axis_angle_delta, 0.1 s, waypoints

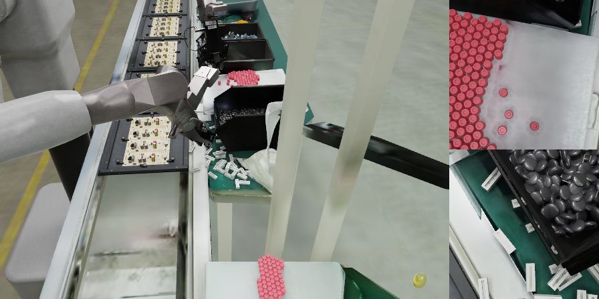R 428 -211 51, 26 41 -87, 85 -53 1, 16. L 481 97 112, 14 -53 -84, -97 -24 -1, 16. Camera 430 -951 661, 5 76 -65, 100 -7 0

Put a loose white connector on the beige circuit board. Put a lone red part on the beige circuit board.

right position: -0.1 0.2 -1.1; rotation: 0.57 -0.13 0.81 1.8; gripper: 1.5
left position: -0.1 -0.5 -0.7; rotation: 0.32 0.10 -0.94 8.5; gripper: 1.6
